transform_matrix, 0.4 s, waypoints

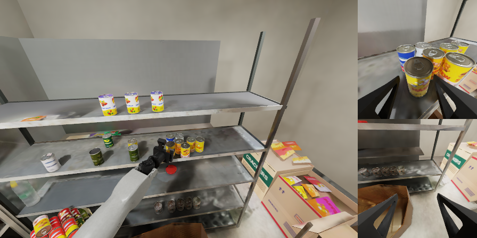R 438 -260 -422, 93 -1 -37, -1 -100 2, 89. L 753 134 60, 90 -38 -20, -39 -92 0, 74. Base. Camera 148 62 582, 89 1 -46, 1 -100 0
right matrix: 0.372 -0.007 0.928 0.438 0.013 -1.000 -0.012 -0.260 0.928 0.017 -0.372 -0.422; gripper: 0.089
left matrix: 0.188 -0.390 0.902 0.753 -0.082 -0.921 -0.381 0.134 0.979 -0.002 -0.205 0.060; gripper: 0.074
base: 0.000 0.000 0.000

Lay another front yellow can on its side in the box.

right matrix: 0.373 -0.007 0.928 0.438 0.013 -1.000 -0.013 -0.260 0.928 0.017 -0.373 -0.422
left matrix: 0.185 -0.393 0.901 0.769 -0.079 -0.920 -0.385 0.127 0.980 0.000 -0.201 0.058; gripper: 0.035
